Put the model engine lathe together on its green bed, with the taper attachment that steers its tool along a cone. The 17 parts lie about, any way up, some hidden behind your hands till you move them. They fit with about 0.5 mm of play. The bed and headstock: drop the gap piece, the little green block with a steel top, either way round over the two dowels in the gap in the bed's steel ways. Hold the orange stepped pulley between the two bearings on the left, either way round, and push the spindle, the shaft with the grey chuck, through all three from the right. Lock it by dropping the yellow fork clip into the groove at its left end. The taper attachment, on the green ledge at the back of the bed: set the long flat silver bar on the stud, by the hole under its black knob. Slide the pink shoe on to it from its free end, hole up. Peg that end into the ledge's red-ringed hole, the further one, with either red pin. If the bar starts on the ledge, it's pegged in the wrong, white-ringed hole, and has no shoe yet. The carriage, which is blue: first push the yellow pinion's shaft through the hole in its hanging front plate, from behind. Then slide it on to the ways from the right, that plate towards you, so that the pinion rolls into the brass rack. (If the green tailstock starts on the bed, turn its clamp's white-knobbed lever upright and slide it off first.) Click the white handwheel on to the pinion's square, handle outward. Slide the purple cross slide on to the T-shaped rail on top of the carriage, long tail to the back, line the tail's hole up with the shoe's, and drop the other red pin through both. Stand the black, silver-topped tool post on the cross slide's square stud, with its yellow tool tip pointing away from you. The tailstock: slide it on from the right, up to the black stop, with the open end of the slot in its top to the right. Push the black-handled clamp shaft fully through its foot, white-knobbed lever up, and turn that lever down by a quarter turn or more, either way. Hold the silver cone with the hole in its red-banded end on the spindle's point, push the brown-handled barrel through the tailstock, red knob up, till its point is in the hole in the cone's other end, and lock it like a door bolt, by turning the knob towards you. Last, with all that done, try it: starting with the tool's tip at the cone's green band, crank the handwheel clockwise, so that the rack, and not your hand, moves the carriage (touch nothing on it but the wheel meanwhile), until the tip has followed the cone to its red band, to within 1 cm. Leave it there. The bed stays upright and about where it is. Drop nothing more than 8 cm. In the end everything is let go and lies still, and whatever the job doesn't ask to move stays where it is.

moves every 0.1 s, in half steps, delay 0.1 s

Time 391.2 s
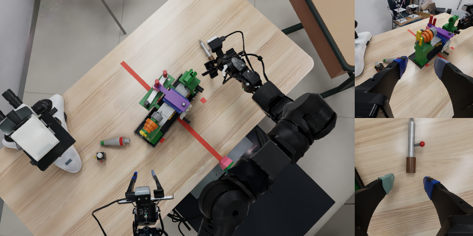C576 R532839392479588542587497550049e576781328 L470796286492525597600500508044e505748209

R495508509495502503500
R495504509
R502502504
hold
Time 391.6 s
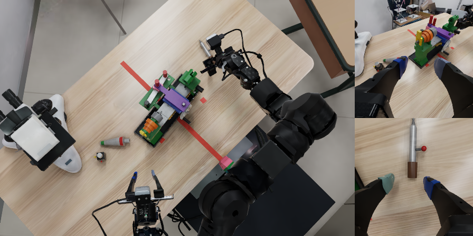C576 R531840394477589540587500549049e575780330 L470796286492525597600500508044e505748209

R503502500
hold
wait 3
R501514506497502500490
R500526513497502500490
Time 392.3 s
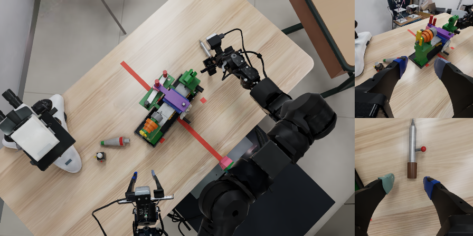C576 R531841394477589540587500549046e574780331 L470796286492525597600500508044e505748209

R500522513498502499494
R498516512
R494514511
R494514508
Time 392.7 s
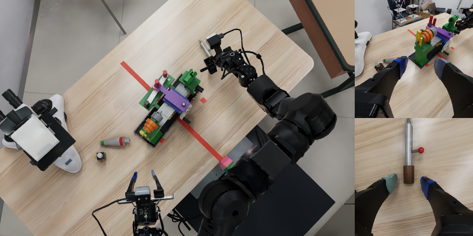C576 R531845396478589540588500548040e571778334 L470796286492525597600500508044e505748209

R496506505
R495506503
R493510505
R493514505
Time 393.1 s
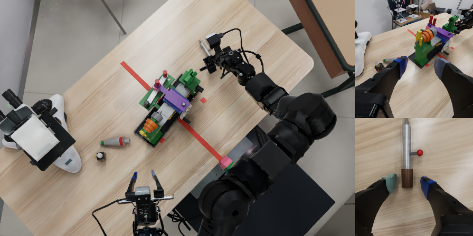C576 R531847397479589540588500547040e569777336 L470796286492525597600500508044e505748209

R495510503
R494504501500498500469
R496500499500498500469
R496500499500498500482
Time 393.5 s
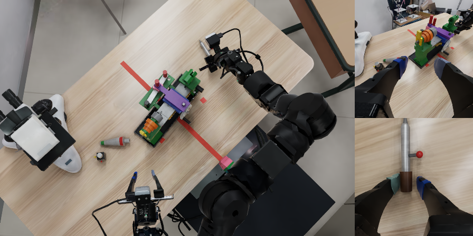C576 R531848398478589540588500547023e568776337 L470796286492525597600500508044e505748209

R496500499500498500490
R496500499500498500490
R498500499502498501490
hold
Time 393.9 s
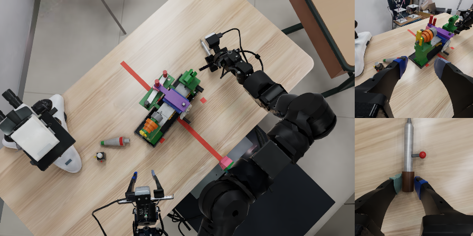C576 R530848398478589540588501548020e568776337 L470796286492525597600500508044e505748209

hold
hold
hold
R500476497503498500490 L487462516500500500506
R503450497506494499490 L474422533500500500506
